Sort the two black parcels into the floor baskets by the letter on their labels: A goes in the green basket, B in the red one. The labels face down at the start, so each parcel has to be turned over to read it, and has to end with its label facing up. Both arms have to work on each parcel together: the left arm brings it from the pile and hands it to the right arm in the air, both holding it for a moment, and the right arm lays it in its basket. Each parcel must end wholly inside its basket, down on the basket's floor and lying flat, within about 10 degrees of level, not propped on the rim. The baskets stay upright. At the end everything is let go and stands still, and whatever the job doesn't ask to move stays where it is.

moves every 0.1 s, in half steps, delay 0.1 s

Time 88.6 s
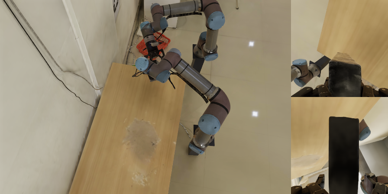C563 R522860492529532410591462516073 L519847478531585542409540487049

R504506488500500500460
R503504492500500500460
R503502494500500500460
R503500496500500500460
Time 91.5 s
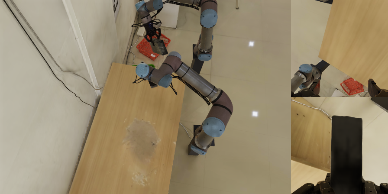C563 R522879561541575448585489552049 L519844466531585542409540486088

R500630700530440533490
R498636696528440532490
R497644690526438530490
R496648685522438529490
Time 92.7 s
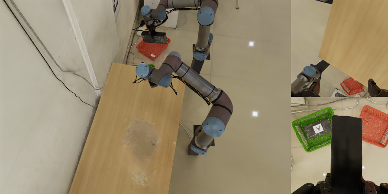C563 R520933627523597501527492596049 L519844466531585542409540486088

R493672661522438529490
R495672659524438530490
R497668659526438530490
R500666658528440530490
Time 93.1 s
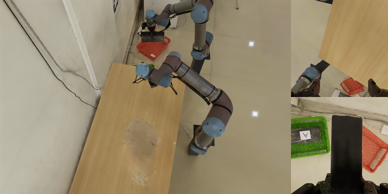C563 R518957649506599515500485599049 L519844466531585542409540486088

R502660656530440531490
R504654654532442531490
R506648654536442531490
R508644653540444532490
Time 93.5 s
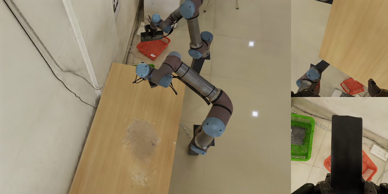C563 R517977668488596527479471593049 L519844466531585542409540486088

R512642657544442531490
R513642660548442531490
R517642664554438530490
R520642669558436531490
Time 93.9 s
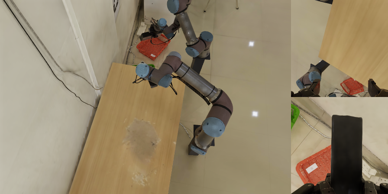C563 R517994688467587538463452579049 L519844466531585542409540486088

R521632661559438527490
R521622650557442524490
R520602626550450519490
R519586608542458516490
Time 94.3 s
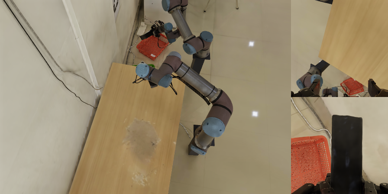C563 R519999708447572545452431554049 L519844466531585542409540486088

R514560573529472510490
R510538546519482507490
R507522523510490503490
R505512511506496501490
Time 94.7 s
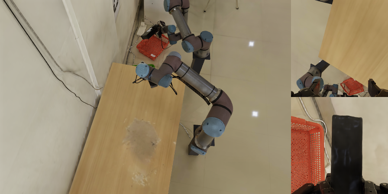C563 R520999716439564547450423540049 L519844466531585542409540486088

R503506505
R502504502
hold
hold
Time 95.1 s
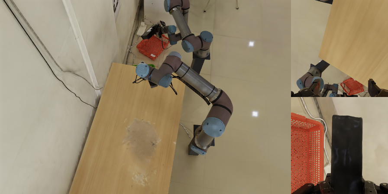C563 R521999717438563547450422538049 L519844466531585542409540486088

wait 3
R502516498500498502490
R505530497
R507566493499496506490
R511596492501494508490
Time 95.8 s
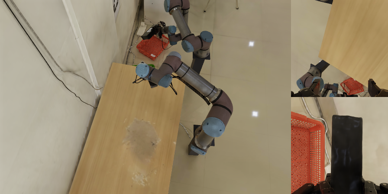C563 R521999717438563547450422538049 L519844466531585542409540486088

R514630490501494510490
R516652488503494510490
R514662490501494508490
R509666491501496506490
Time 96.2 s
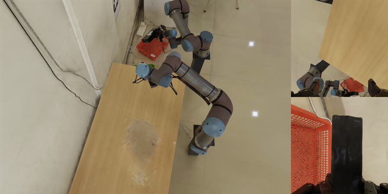C563 R523999716434560546452420537049 L519844466531585542409540486088

R507662493
R503656494
R503636496
R500616498
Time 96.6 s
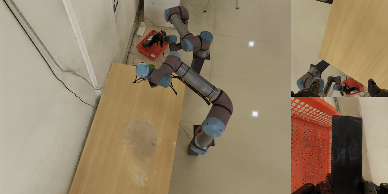C563 R523999715433559545453419536049 L519844466531585542409540486088

R500594498
R500576498
R498556500500502498519
R498540502501504496519
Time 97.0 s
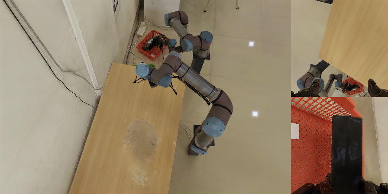C563 R524999715433559545453419536049 L519844466531585542409540486088

R495530503501506494539
R493524505503506494539
R493528505496506487535
R493534503490504482520
